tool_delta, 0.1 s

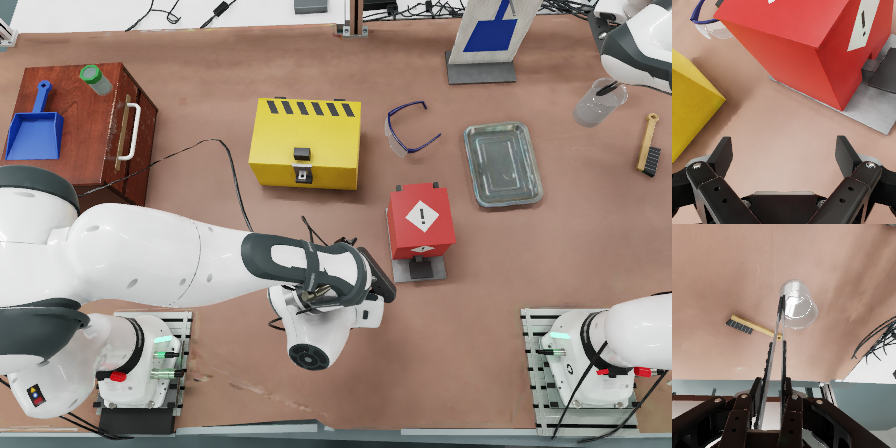R 636 716 607, 56 82 14, -14 -7 99, 28. L 28 926 237, 31 68 67, 59 41 -69, 88. Camera 1038, -4 95 32, 100 5 0

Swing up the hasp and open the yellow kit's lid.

R488534530501495495472 L485447485507498482501
